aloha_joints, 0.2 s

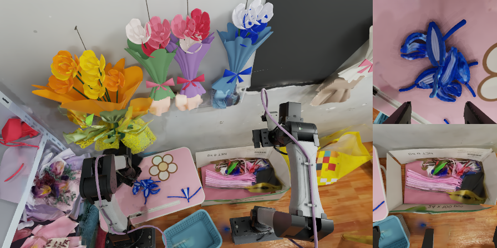R joints -14 75 89 -79 -6 -11, 272 -324 771, 44 -1 -90, -2 -100 0, 90. L joints 3 113 49 -25 1 -53, 291 287 423, 3 -2 -100, 83 -55 3, 42. Camera -93 12 1455, 57 -3 -82, -10 -99 -3
[0.056, 1.964, 0.860, -0.441, 0.025, -0.927, 0.47, -0.237, 1.302, 1.557, -1.379, -0.098, -0.192, 1.00]

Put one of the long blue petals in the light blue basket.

[0.038, 2.050, 0.904, -0.423, 0.001, -1.101, 0.47, -0.237, 1.302, 1.557, -1.379, -0.098, -0.192, 1.00]
